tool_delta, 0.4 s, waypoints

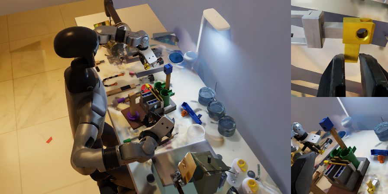R 64 775 613, 39 9 92, 78 50 -38, 72. L -2 959 1087, 6 99 10, -86 10 -49, 13. Camera 1028, 0 75 67, 100 0 0

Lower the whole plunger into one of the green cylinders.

R514468552525531508499 L567476405515527525487
